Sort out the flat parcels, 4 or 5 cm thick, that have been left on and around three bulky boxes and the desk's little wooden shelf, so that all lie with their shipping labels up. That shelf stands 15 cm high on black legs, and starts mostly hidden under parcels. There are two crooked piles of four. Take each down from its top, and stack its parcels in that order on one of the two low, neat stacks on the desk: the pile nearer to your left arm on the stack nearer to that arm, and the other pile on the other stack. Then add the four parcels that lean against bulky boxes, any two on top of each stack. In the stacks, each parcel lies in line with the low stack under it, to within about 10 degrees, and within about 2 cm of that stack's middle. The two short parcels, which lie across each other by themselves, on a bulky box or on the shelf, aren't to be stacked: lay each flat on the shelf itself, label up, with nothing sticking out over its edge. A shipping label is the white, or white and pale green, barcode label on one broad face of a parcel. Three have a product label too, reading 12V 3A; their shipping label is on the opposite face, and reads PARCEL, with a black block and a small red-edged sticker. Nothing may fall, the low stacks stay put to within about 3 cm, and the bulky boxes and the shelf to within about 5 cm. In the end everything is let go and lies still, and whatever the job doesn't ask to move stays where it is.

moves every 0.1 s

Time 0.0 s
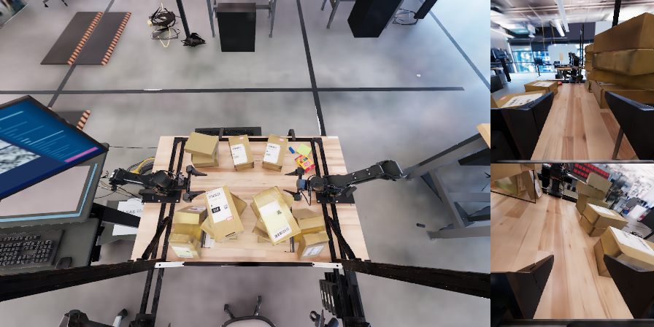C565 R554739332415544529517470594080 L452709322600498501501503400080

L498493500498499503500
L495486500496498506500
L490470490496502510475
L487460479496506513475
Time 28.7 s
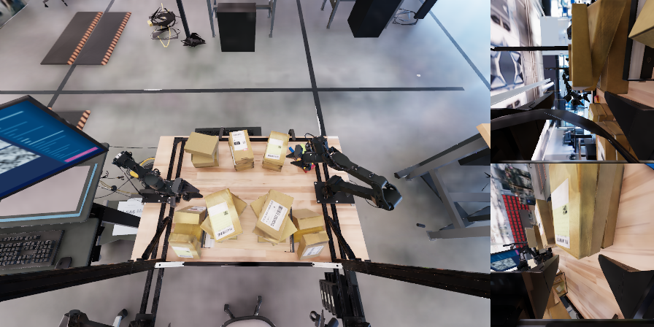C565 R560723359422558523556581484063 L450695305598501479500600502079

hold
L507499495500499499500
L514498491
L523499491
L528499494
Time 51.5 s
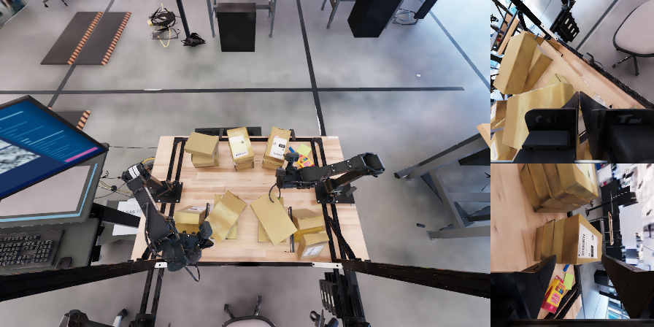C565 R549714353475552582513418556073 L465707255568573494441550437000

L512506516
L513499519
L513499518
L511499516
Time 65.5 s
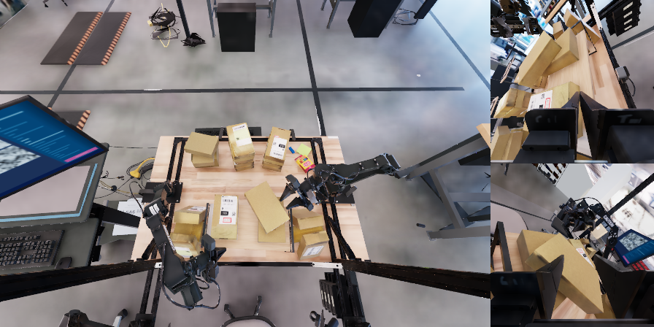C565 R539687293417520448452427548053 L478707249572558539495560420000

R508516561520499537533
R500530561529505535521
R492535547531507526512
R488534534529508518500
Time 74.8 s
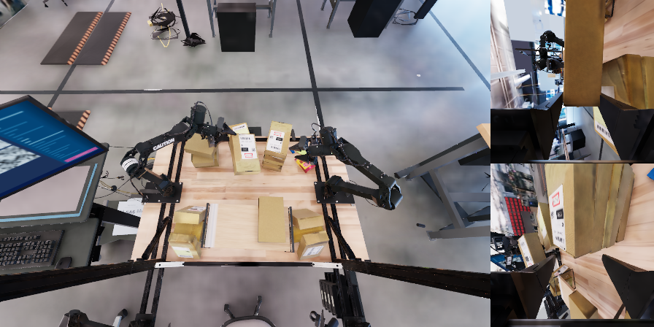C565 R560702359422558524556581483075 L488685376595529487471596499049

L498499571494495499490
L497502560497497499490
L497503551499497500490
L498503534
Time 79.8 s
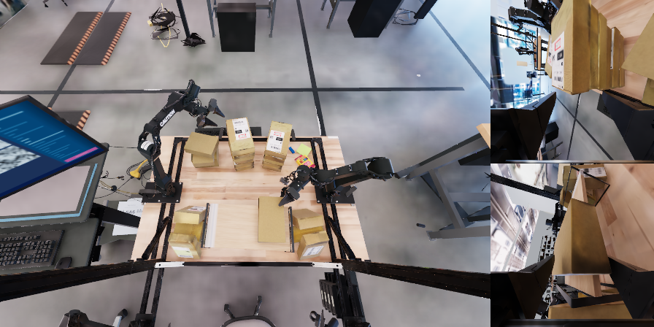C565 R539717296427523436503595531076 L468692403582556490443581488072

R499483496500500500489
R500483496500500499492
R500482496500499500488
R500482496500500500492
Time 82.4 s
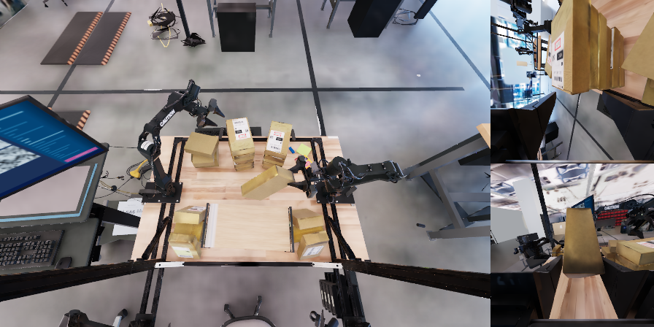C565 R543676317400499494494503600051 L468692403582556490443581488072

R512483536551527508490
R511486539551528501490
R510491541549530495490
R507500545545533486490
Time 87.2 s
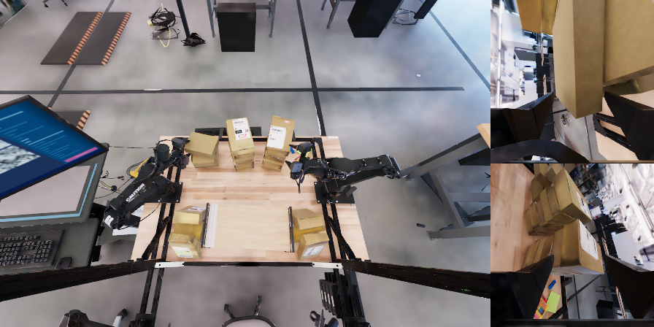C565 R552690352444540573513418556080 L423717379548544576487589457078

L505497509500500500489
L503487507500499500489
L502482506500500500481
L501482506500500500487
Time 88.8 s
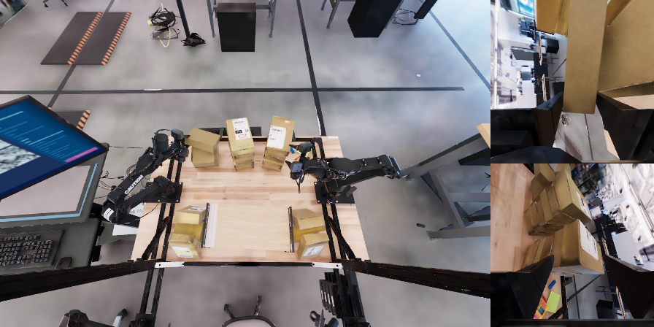C565 R552690352444540573513418556080 L425704384547546575485588455047

L500481500
L503480492494498490490
L506479483487497481490
L515474468475500471490
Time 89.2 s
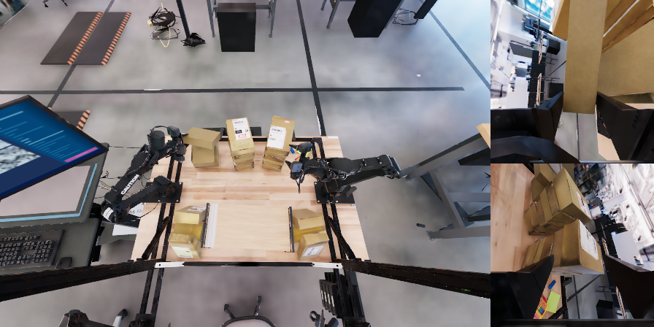C565 R552690352444540573513418556080 L427696379553547570501582443047

L523469457468503465490
L535473449464512471490
L544480446465520480490
L549488445468528490490
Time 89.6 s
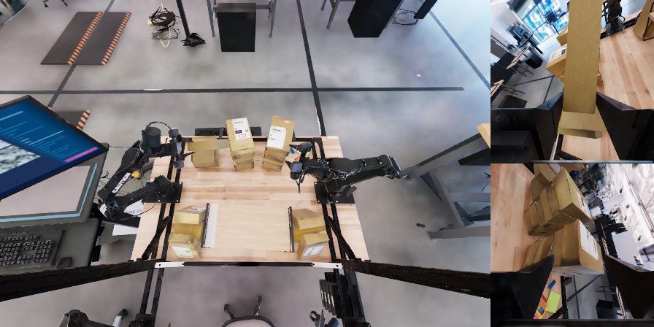C565 R552690352444540573513418556080 L441686358580550533510543410046

L550494446469530496490
L552499445468531502490
L554501445466530505490
L555505446464526510490
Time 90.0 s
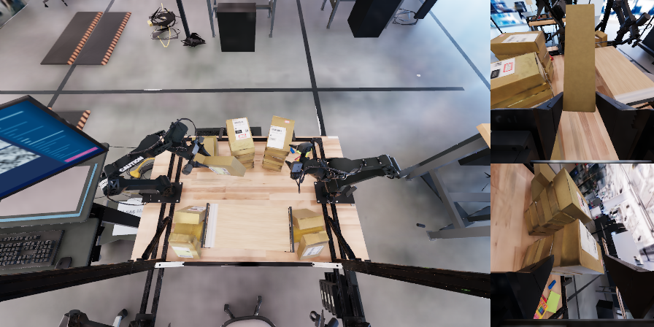C565 R552690352444540573513418556080 L462687336578557474470497405045

L555506446464523513490
L555509445464517517490
L554511446464514521490
L553511446467511525490
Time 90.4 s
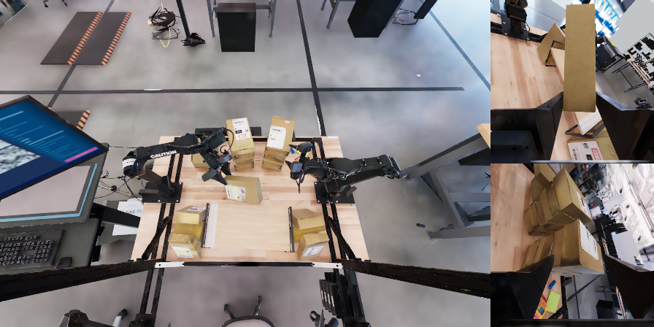C565 R552690352444540573513418556080 L484692314553550431460444428045

L552511446468509527490
L549513447472507528490
L547514448474506529490
L539512456480505524490
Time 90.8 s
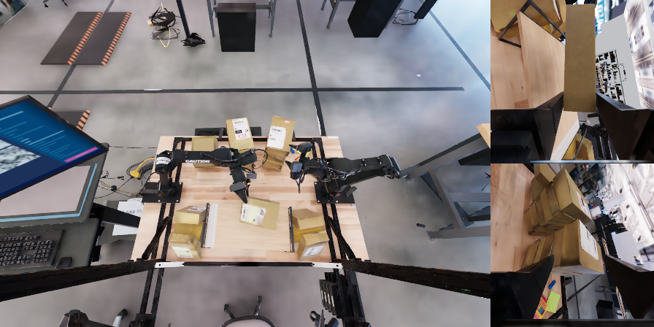C565 R552690352444540573513418556080 L503698293528537411485410458045

L532510463484504520490
L522506475490503513490
L515504482493502509490
L507501492497501504490
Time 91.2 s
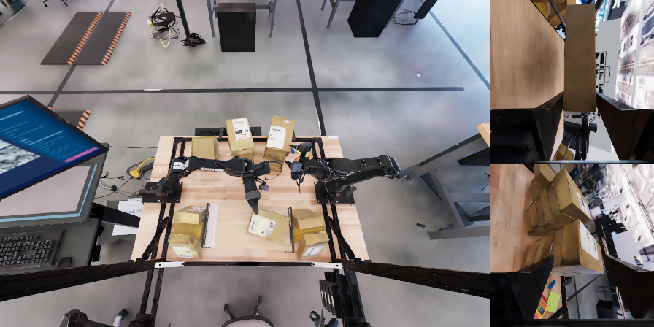C565 R552690352444540573513418556080 L511701283520529407500405470045

L502499497
hold
hold
hold
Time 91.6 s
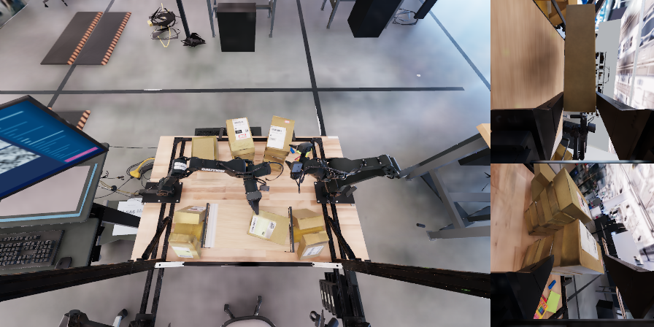C565 R552690352444540573513418556080 L511701282519529406502404471045

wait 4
R502501499498494500500 L500492509499496500490
R504502497495489501500 L500485517499492501490
R503498495483490515500 L499472531498485501490
R501492495471494528500 L498463541497479501490
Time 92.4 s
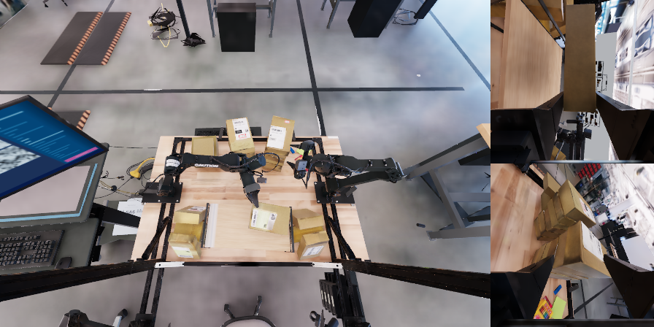C565 R553690351432542560517429569080 L511693291533527409506404473045

R499486496462500537500 L497456549495474499490
R497483496458503537500 L495455552494472497490
R497481496455504536500 L493456551492472495490
R497479496454503535500 L492458550490473494490
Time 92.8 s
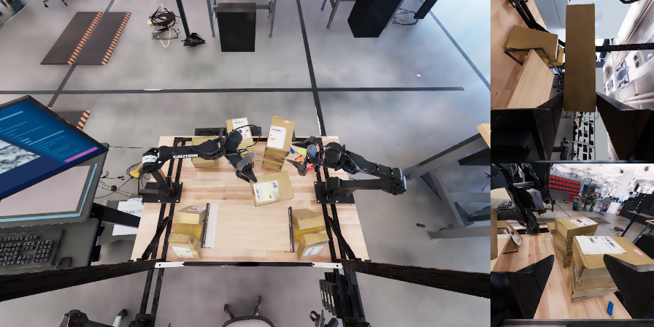C565 R552683350415532542543495590080 L510675312566517427509401486045

R498478494452500532500 L492466542490477494490
R499477493451498530500 L492471534491481494490
R497474491450494527500 L494481523493486495490
R495473488449491525500 L496486516494490496490
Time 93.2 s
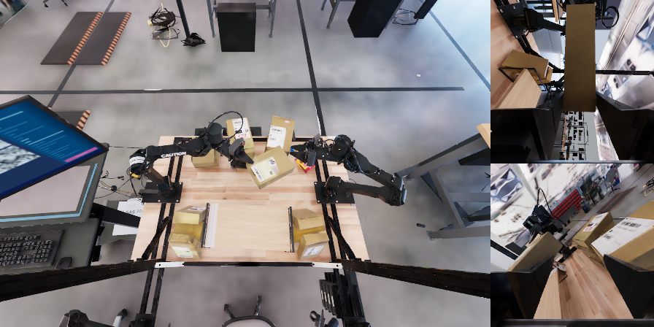C565 R551673347404515523527569567080 L507665325583504444504400499045

R493472485450485519500 L499494508497495498490
R492474482451480514500 L500498503
R491480482460478507500
R490484482468477503500
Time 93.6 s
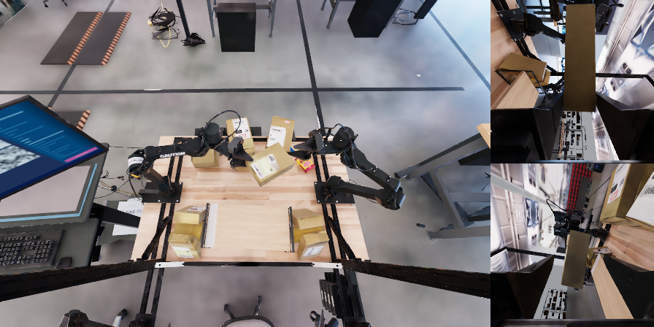C565 R548663340400502492501599516080 L507664326584502446503400501045

R492491487480482500500
R495494489488486499500
R497497495495493499500
R499498499498497500500
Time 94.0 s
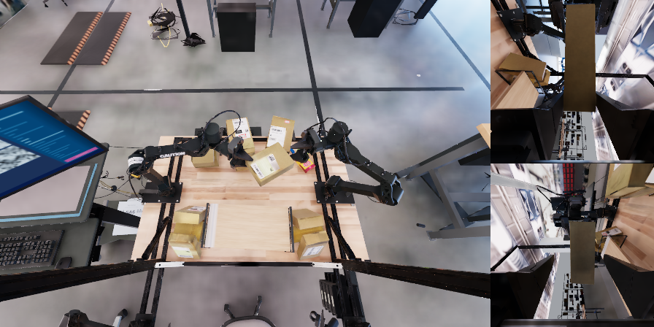C565 R545662337403501475501600499080 L507664326584502446503400501045

hold
hold
hold
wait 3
R498506499498499501500
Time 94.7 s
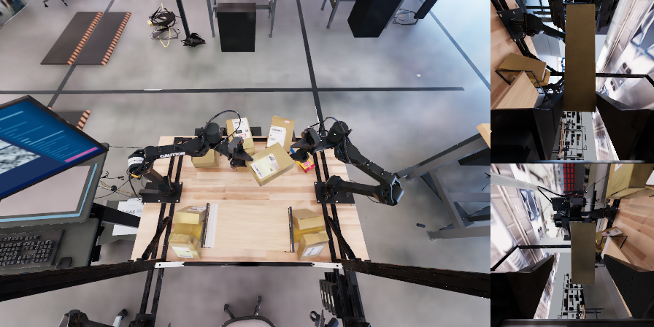C565 R545662338403501475501600499080 L507664326584502446503400501045

R496512497496498502500
R485508495497498502500
R476501492
R476499494
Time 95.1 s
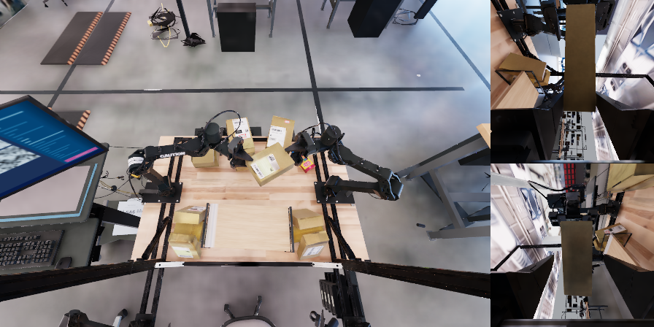C565 R539665335404498473499600495080 L507664326584502446503400501045

R481499496
R489498497500501500483
R494498498500500500483
R498499501500500500470
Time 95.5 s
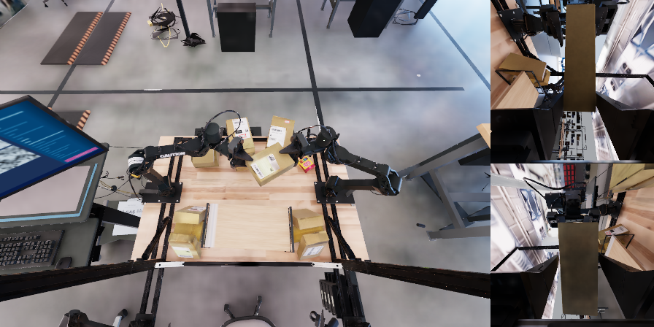C565 R534665334404498473500600495060 L507664326584502446503400501045

R499500500500500500479
R500500500500500500488
R500500500500500500495
R500500500500500500495
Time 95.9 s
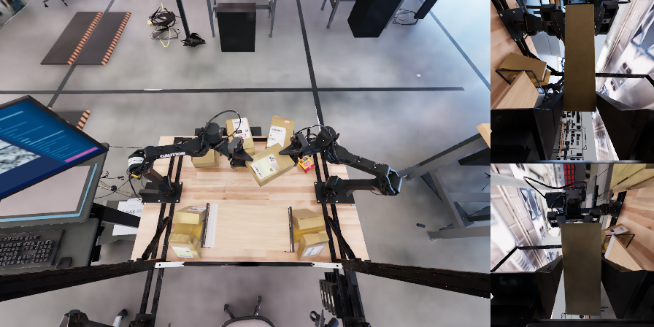C565 R534665334404498473500600495048 L507664326584502446503400501045

R500500500500500500495
R500500500500500500482
hold
hold
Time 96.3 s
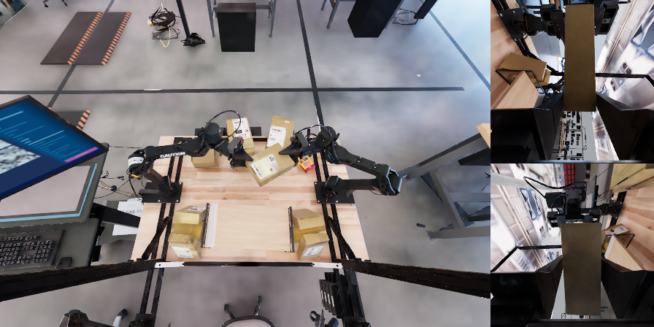C565 R534665334404498473500600495048 L507664326584502446503400501045

hold
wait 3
L499500499500501500514
L500500500500500500510
L500500500500500500507
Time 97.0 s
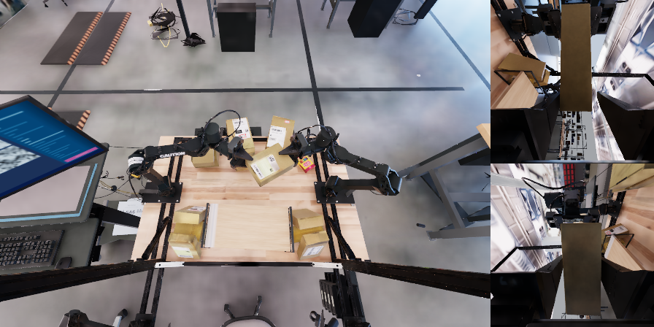C565 R534665334404499473500600495048 L507663326584502446502400500055

hold
hold
hold
L499501501500500501514
L497501502500500501514
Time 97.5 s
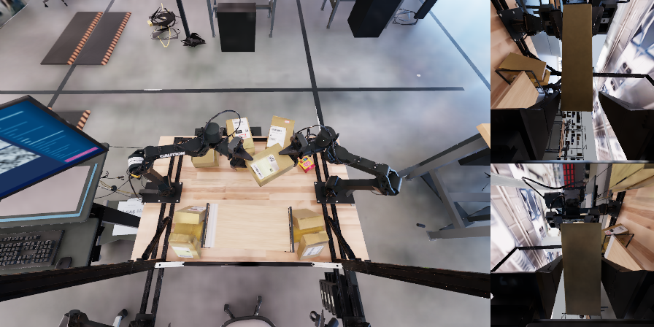C565 R534665334404499473500600495048 L507664326584502446503400501063

L487500508500500500520
L478500513500500500512
L472501517500500500507
L471501517
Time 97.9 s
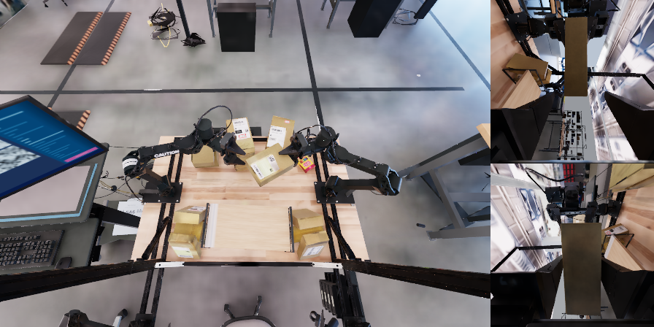C565 R534665334404499473500600495048 L498663332584502446503400501079

L482500511
L494500503
hold
hold
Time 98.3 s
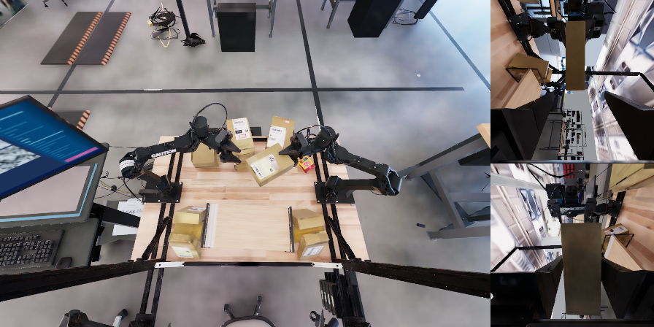C565 R534665334404499473500600495048 L495663333584502445503400501079

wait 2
R497505491502495498490
R494511482504490496490
R489521465507481494490
R487528453509474492490
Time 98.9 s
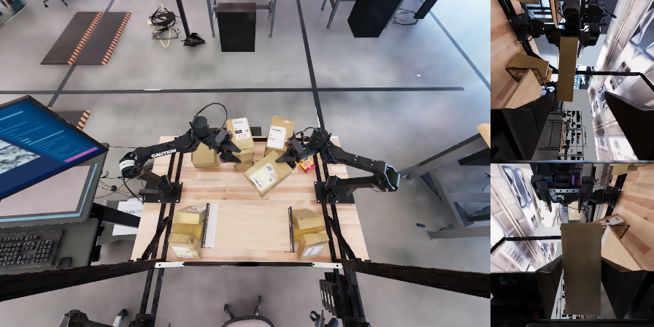C565 R531671325411507456507600502048 L495663333584502446503400501079

R487535442510467492490
R488538437510464492490
R490539436508465494490
R493538438507467496490
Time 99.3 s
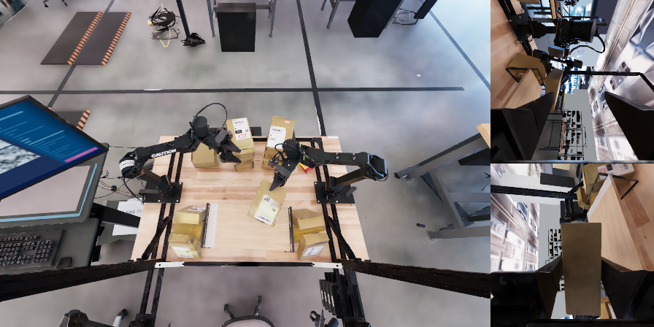C565 R526686300442522421512597519048 L495663333584502446503400501079

R495533448506473499490
R496527456505477500490
R498519470503484501490
R499513480501490500490
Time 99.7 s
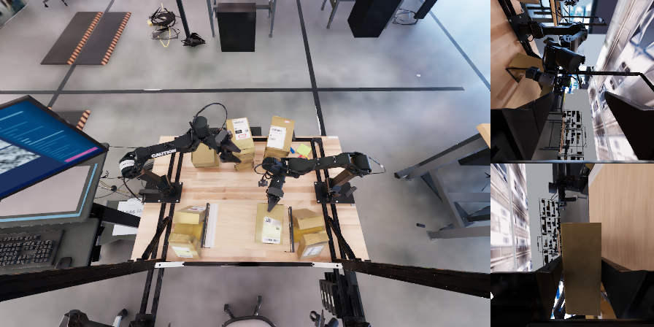C565 R524697284467527410505596527048 L495663333584502446503400501079

R500506491500495501490
R500501497
hold
hold
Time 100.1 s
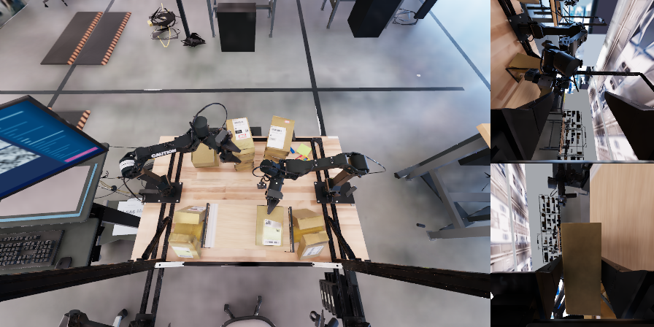C565 R524698283469527409504596527048 L495663333584502446503400501079

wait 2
R499508497
R498516494500499500490
R499523495
R499525499
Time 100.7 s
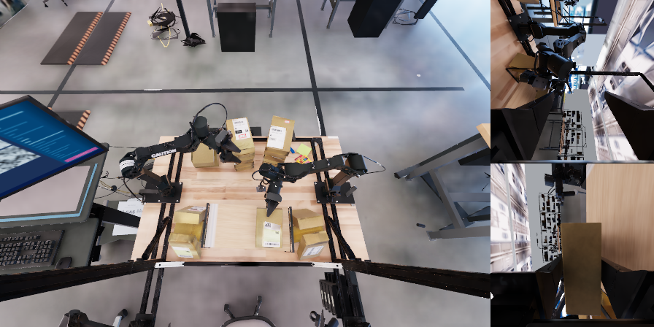C565 R524704281470527408504596527048 L495663333584502446503400501079

R500522500
R500517500
R500510500500500499507
R500506500
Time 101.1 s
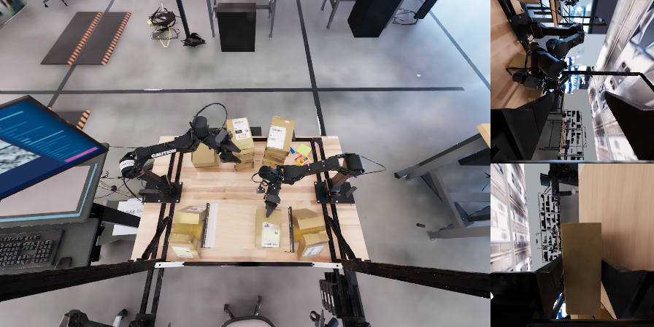C565 R524710281470527408504596527048 L495663333584502446503400501079

R500504499506500500514
R500505498512500500510
R500507496517500499519
R500508496519500498512
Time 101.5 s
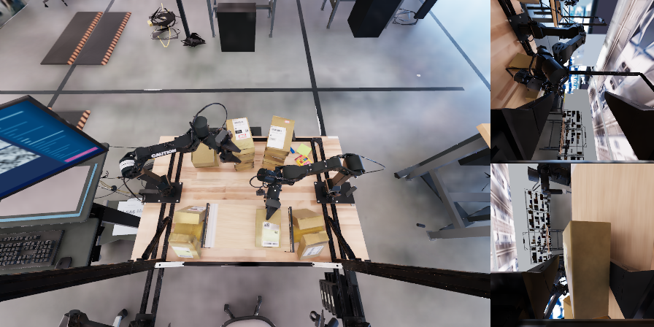C565 R524712280471543414505590543066 L495663333584502446503400501079

R500507497517500499513
R500506498514500500506
R500504509508500500500
R501502519
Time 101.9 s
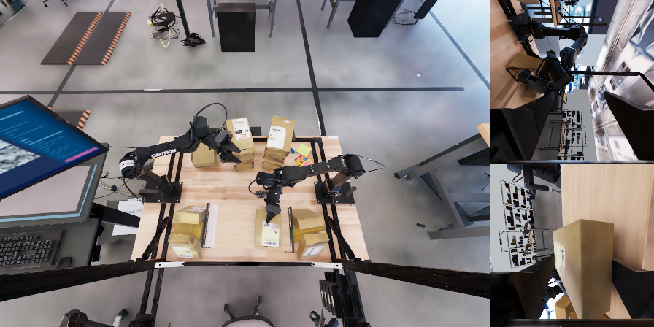C565 R524713282472556422506582557075 L495663333584502446503400501079

R501502527
R501501528
R504493531
R507485534
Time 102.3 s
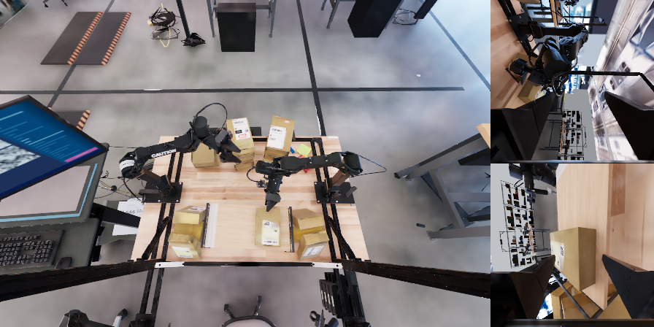C565 R525712294472556422505582557075 L495663333584502446503400501079

R505489520
R501497507
hold
hold
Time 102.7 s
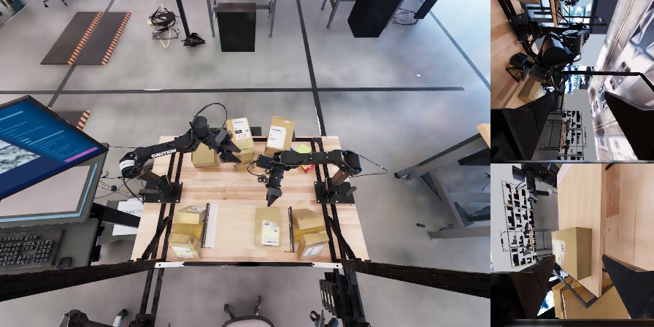C565 R526710297472556422505582557075 L495663333584502446503400501079

hold
hold
L489503505502497501500
L480507510502494503500
L462517518504489506500
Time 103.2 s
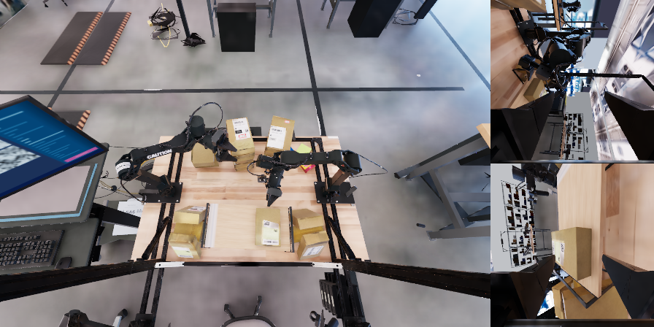C565 R526710297472556422505582557075 L489666336587506451506400499079

L448525523504485509500
L439535526506480511500
L436540526507478512500
L435543525510476512500
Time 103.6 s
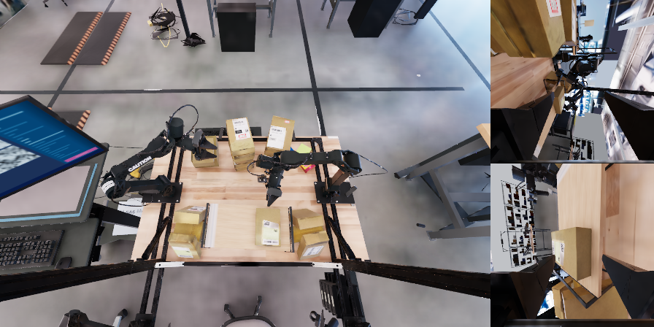C565 R526710297472556422505582557075 L464679348595523478522403493079

L435544524512474512500
L436546521515474514500
L437548520516474516500
L443553515512476516500
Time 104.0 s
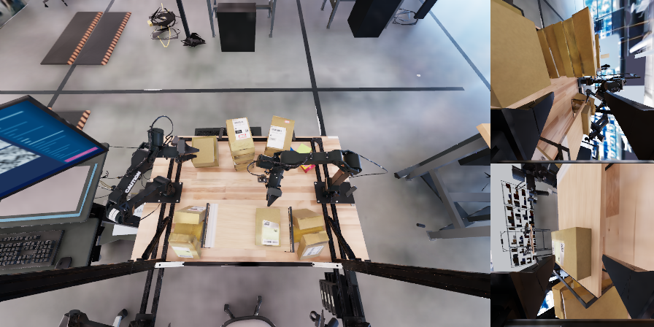C565 R526710297472556422505582557075 L439698357589541519544411486079

L448557512508477515500
L467554505498484506500
L483550501491490497500
L496537497489495492500
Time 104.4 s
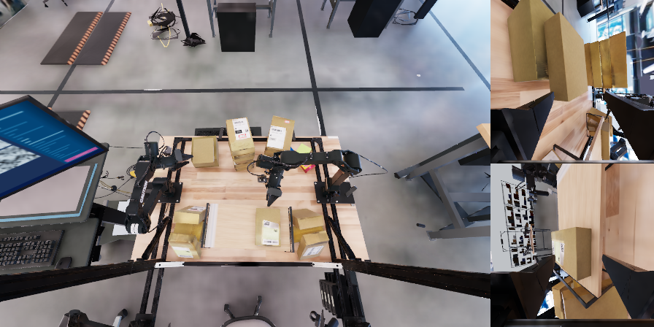C565 R526710297472556422505582557075 L427718359581547535551414498079

L500525497490497492500
L501512498495500496500
L500504499
hold
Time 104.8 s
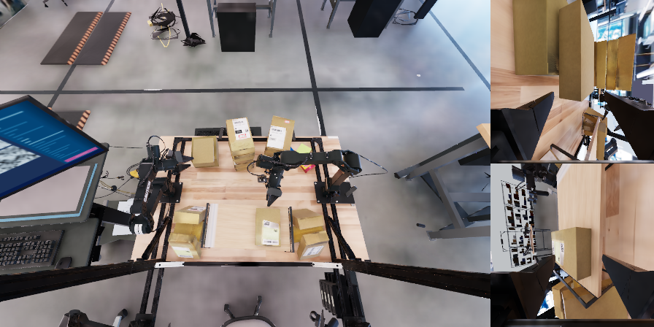C565 R526710297472556422505582557075 L427722358583545533546411505079

hold
hold
R494502504506498506500 L500498497504503507500
R488504508511497512500 L500498494507506514500
R474508517523494522500 L502495483512515524500
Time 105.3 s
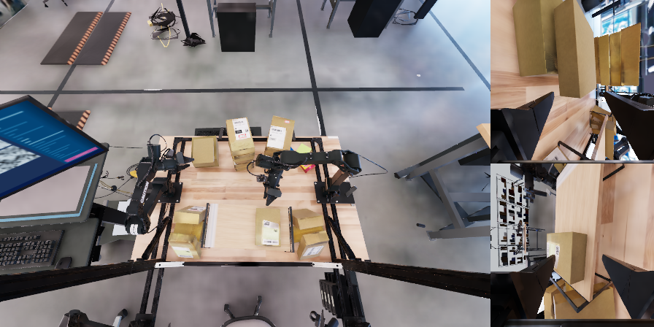C565 R523711300468561428495575566075 L427722356579553531557418495079

R463511524531492529500 L503493474514522530500
R451513533540491532500 L504489462511526527500
R444514538545492532500 L505488457505526522500
R439512541549494529500 L506487453501526517500
